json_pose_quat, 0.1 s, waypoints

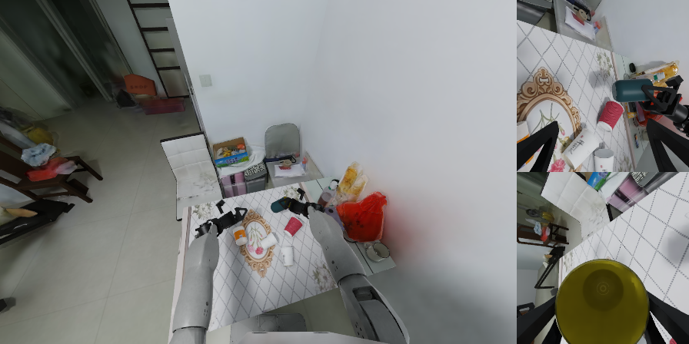R 659 -87 201, 54 64 -54, 7 -68 -73, 69. L 576 157 246, 65 -62 -45, -6 -63 77, 89. Base. Camera 160 61 1046, 66 0 -75, 0 -100 0
{"right": {"position": [0.659, -0.087, 0.201], "rotation": [0.392, -0.875, 0.083, -0.274], "gripper": 0.069}, "left": {"position": [0.576, 0.157, 0.246], "rotation": [0.412, 0.843, 0.122, 0.324], "gripper": 0.089}, "base": [0.000, 0.000, 0.000]}

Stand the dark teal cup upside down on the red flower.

{"right": {"position": [0.649, -0.082, 0.201], "rotation": [0.476, -0.830, 0.124, -0.263], "gripper": 0.028}, "left": {"position": [0.576, 0.137, 0.236], "rotation": [0.496, 0.801, 0.156, 0.296]}, "base": [-0.001, 0.000, 0.000]}
